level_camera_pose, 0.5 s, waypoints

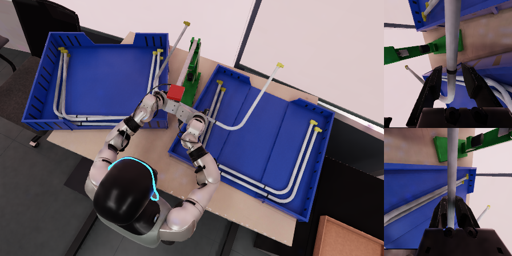R 75 818 422, 19 70 69, 35 -71 62, 13. L -57 827 504, 43 71 55, -35 70 -62, 35. Camera 964, 4 92 40, 100 -4 0
R519705355519570569535429562013 L486707376543571555465570438035

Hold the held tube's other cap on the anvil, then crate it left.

R519705355519570569535429562000 L487706376543571555464570439000
